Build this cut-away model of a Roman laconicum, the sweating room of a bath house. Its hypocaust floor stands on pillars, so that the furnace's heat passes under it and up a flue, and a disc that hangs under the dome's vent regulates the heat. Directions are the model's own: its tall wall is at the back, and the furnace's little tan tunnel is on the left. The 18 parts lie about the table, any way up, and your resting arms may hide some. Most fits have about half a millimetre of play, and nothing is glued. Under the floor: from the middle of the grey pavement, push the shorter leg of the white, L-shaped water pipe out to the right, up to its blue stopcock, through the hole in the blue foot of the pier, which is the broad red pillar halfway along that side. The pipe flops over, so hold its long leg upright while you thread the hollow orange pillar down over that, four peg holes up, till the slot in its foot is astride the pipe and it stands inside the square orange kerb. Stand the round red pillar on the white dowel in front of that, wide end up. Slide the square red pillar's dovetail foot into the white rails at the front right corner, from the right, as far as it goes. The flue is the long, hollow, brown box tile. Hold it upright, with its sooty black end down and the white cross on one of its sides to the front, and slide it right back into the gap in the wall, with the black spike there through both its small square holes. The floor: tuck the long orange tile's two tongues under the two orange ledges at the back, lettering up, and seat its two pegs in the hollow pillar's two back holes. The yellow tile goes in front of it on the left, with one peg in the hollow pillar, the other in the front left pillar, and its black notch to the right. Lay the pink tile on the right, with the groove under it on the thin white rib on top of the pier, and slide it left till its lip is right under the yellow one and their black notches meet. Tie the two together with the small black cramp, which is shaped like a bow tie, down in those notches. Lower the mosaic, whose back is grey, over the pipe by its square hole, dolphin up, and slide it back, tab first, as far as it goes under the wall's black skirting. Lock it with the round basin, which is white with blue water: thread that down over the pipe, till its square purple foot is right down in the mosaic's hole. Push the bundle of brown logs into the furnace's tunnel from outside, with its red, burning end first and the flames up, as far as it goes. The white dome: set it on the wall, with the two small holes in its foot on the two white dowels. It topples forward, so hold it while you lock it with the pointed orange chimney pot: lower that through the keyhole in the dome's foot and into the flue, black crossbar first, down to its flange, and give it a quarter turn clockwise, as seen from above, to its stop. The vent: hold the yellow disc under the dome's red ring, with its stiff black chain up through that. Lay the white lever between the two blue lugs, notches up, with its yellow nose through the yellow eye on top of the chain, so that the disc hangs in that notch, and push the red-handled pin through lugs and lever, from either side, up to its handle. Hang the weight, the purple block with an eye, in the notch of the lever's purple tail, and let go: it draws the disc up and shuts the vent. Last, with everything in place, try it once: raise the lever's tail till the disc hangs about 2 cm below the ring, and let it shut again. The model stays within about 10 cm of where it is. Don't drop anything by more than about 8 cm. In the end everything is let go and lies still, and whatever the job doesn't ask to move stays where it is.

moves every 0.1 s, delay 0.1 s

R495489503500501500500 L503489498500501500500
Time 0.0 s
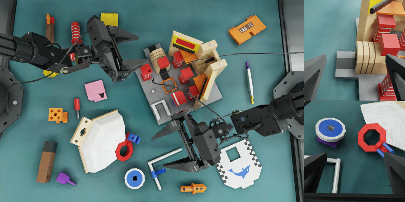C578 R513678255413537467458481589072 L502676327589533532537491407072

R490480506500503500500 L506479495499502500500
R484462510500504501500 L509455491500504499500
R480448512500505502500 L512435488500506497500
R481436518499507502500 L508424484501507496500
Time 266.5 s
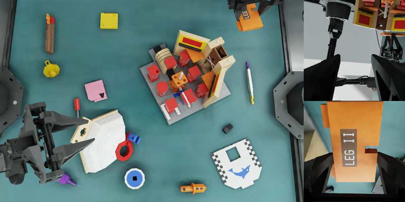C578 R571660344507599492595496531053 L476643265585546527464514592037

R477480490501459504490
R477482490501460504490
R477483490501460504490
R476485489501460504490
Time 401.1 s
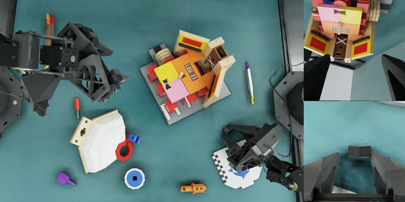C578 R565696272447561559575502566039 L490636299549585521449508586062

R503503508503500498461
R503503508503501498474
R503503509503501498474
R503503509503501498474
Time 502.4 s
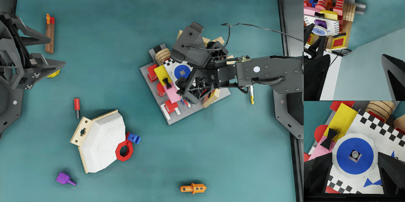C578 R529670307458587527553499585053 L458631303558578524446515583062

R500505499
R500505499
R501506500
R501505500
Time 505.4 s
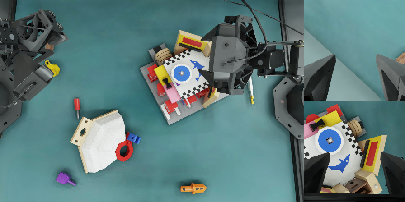C578 R536644310443575532505464593063 L454651317536588532432548444049

R496492501 L489520511487464494500
R496492501 L488519511488463494500
R496492500 L488519510488463494500
R496493500 L487519510489463494500
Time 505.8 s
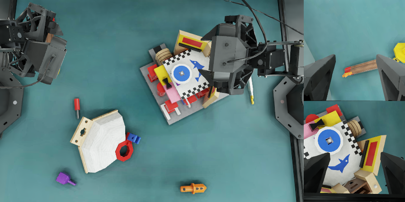C578 R536644310443575532505464593063 L450657320528590533470540414049

R497492501 L487519510489463494500
R498495501 L487518510490462494500
R497495500 L487518509490462493500
R498495500 L486517508491463493500
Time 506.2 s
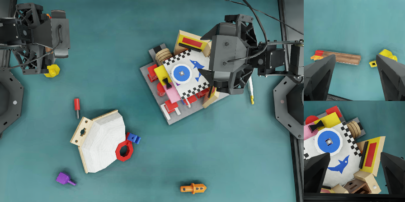C578 R536643310442575532505464593063 L446663323520593532518529406049

R498495500 L485518508492463494500
R498495500 L485517508493462494500
R497495500 L485516507493462494500
R498495501 L484517507494462495500
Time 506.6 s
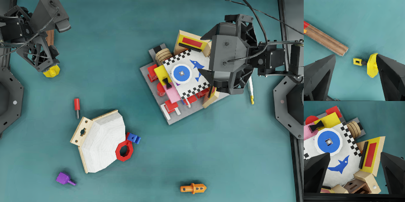C578 R536643310442575532505464593063 L442669325513594531562516424049

R498495501 L484517506494462495500
R498496501 L483516505494462495500
R498496500 L483516505495462495500
R498495500 L483516505496463495500
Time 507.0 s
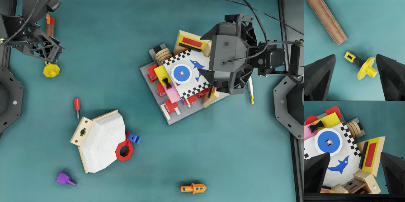C578 R536643310442575532505464593063 L437674327505596528592506462049

R498496501 L484516505497465496500
R498496501 L486517505498473497500
R498496501 L488519505498479498500
R498496500 L491520505499487500500
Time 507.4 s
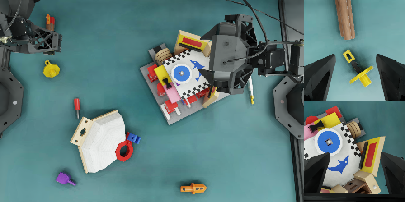C578 R536643310442575532505464593063 L433680329501597526600500498049

R498496500 L493521505500493500500
R498496500 L494515503
R498496500 L495508502
R498497500 L495503501
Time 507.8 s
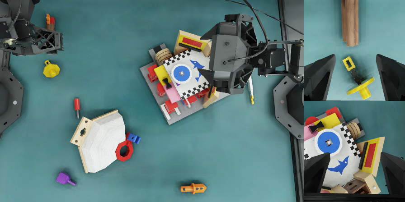C578 R535642310442575532505464593063 L432685330500597526600499504049

R499497500 L495501501
R498497500 L495501500
R498497500 L495502500
R499498501 L496501500
R499497500 L495501500
R498497500 L495502500
R499497501 L495501500
R499498500 L495501500
R499498500 L495501500
R499498500 L495501500
R499498501 L495501500
R499497501 L495501500
R498497500 L495502500
R499498500 L496501500
R499498500 L495501500
R499498501 L495502500
L496501500
L495501500
L496501500
L495501500
L495501500
L495501500
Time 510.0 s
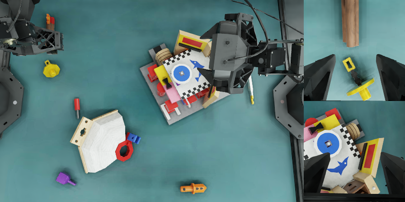C578 R535642310441574533506464593063 L432685330500597526600499504049

L496501500
L495501500
L493510503
L491518506500499502500
L492516506
L493515504
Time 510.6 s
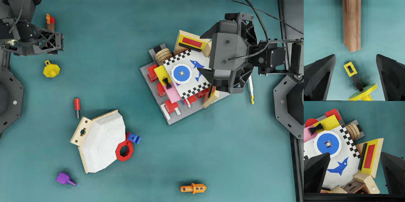C578 R535642310441574532506464593063 L431689331499597526600500504049

L494516504
L494515504
L493512503
L494509502
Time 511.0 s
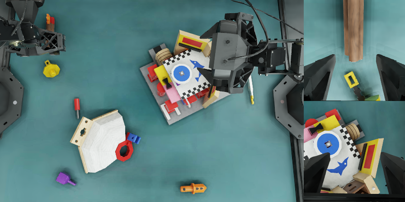C578 R535642310441574532506464593063 L431693333499597526600500504049

L495509501
L495509501
L495509502
L495508501
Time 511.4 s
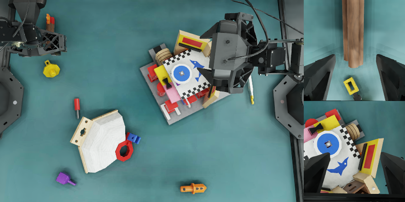C578 R535642310441574532506464593063 L431696333499597526600500504049

L495507501
L495505500
L494503500
L494502499
